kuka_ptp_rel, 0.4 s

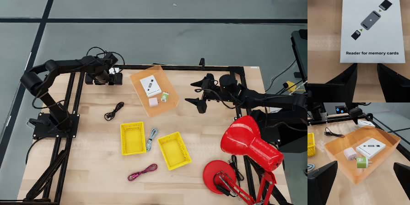R joints -29 60 20 15 -9 -4, 139 -156 153, 31 86 -40, 94 -33 0, 79. L joints 49 93 52 -38 -8 -41, 242 272 45, 23 -2 -97, -1 -100 2, 27. Camera -336 7 1023, 43 1 -90, 2 -100 0

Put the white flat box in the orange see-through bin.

R: GRIP(79.4)
L: PTP_REL {A1 3.46, A2 1.67, A3 10.74, A4 -11.34, A5 2.75, A6 3.22}
L: GRIP(26.9)
